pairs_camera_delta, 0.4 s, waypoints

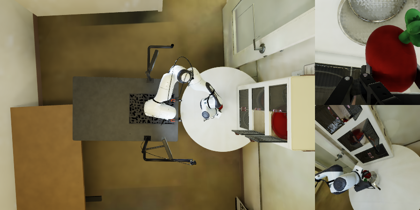R 608 14 1847, 60 -20 78, -28 -96 -3, 62. Camera 2016, -1 2 -100

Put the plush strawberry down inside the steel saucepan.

position x=+17 y=+15 z=+3 rotation rx=+0.0 ry=+2.0 rz=+2.0 grip=-41
